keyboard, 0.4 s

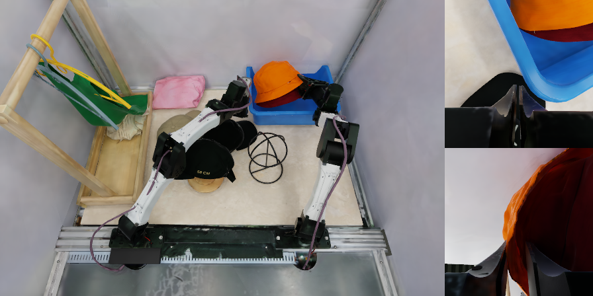R 323 791 803, -33 5 94, -32 93 -16, 20. L 83 863 691, 46 60 66, 88 -20 -43, 0. Camera 983, -2 87 50, 100 2 0

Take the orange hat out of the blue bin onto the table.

R> a1 f2 w2 x20
